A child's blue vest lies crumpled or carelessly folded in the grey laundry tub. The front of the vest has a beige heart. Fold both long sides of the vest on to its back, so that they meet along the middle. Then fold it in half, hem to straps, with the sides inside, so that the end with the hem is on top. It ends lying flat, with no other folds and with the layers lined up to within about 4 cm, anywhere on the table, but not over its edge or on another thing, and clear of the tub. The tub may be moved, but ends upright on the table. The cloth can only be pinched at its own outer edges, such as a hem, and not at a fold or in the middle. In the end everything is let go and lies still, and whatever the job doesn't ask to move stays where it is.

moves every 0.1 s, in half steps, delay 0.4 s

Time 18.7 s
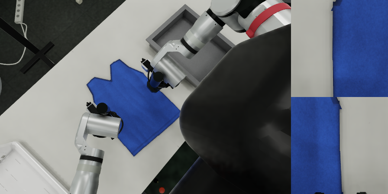C576 R511716319491599509574500567031e557609338 L457716271491599510575500567032e460633204

R502564487 L505564488
R502556487e509556471 L506556489
R500532492500498500469e514538482 L503532495499498499468
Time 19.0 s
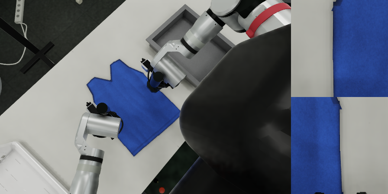C576 R511717320491599510575500567031e557610337 L456716271490599510575500566032e460634204

R503514492500502500469 L504512496499498499468
R500502497500500500483 L503502500501500499483
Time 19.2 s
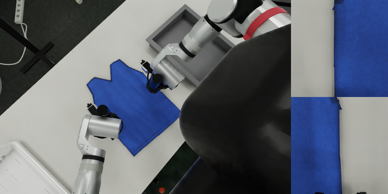C576 R511723320491599510575500566031e556614335 L456723270490599510575501566032e462635205

R500500497500500500489 L503500500501500499489
R499500499500500500490 L501500499500500500489
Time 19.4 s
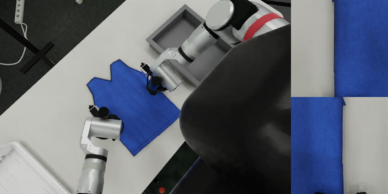C576 R511728319491599510574500567024e556618333 L456727270490599510575501566025e464636206

R499500499500500500490 L501500499500500500489
hold
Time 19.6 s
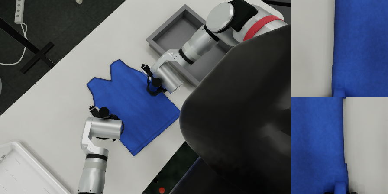C576 R511729319491599510574500567012e557619332 L456728269490599510575501567012e464637206

hold
hold
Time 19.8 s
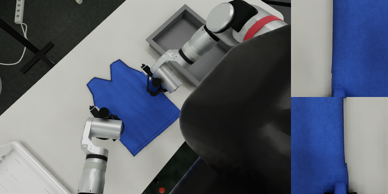C576 R511729318491599510574500567012e557619332 L456728269491599510575500566012e464637206

hold
R499494499486500515490 L509464510
R497490497473500530490 L520426520497500503490
R507490507476500530490 L532420539495500510490
R507492507479502524490 L541430546491502514490
R507496505483502518490 L558452556485504516490
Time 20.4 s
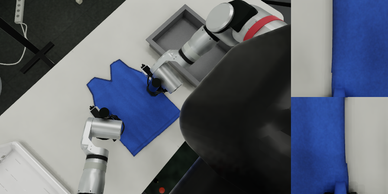C576 R510728318489599508574503567012e558619333 L457727269491599510575500567012e464637206

R507498507489502512490 L563470564483502520490
R507502505496500504490 L571494568482502522490
